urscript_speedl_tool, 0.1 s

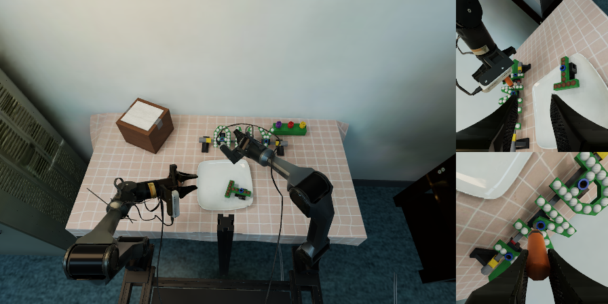R 93 867 602, 5 79 61, -67 -43 61, 20. L -105 811 397, 87 32 37, -1 77 -64, 34. Camera 1019, 2 84 54, 100 -2 0

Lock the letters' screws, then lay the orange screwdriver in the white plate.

speedl(in_tool([0.002, -0.005, 0.003, 0.03, 0.01, -0.01]), a=5) # right
rq_move(255) # right
speedl(in_tool([0.000, 0.000, 0.000, 0.00, 0.00, 0.00]), a=5) # left
rq_move(166) # left
